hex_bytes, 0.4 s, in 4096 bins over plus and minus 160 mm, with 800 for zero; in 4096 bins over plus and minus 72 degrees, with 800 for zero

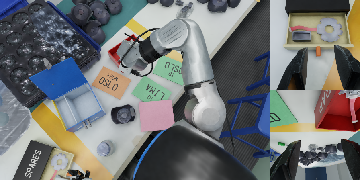R 29 590 352, 29 82 50, -81 -7 59, 54. L -220 625 -103, -73 65 22, 28 0 96, 33. Camera 690, 0 95 31, 100 0 0

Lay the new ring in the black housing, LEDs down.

80080080080080080052A8FE8398357D98967F4988
